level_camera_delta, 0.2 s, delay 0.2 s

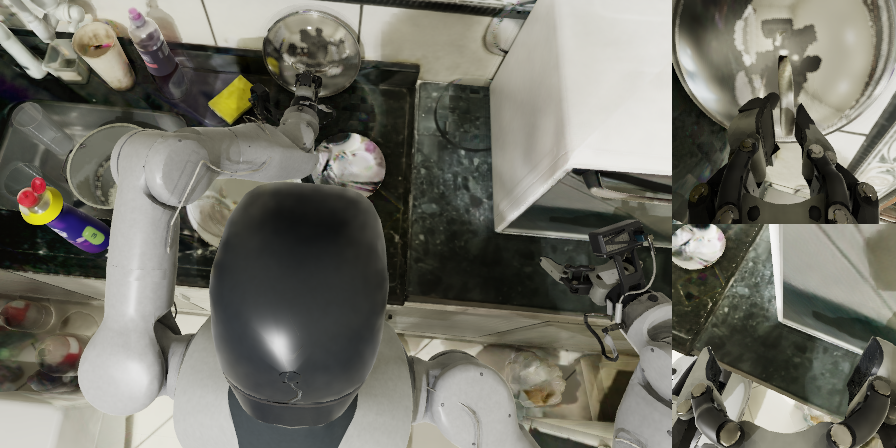R 417 751 199, -24 56 79, 95 -3 31, 121. L -50 889 647, 9 28 96, 3 -96 28, 13. Camera 1008, 1 95 30, 100 -1 0

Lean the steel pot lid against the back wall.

L501501506500500500487
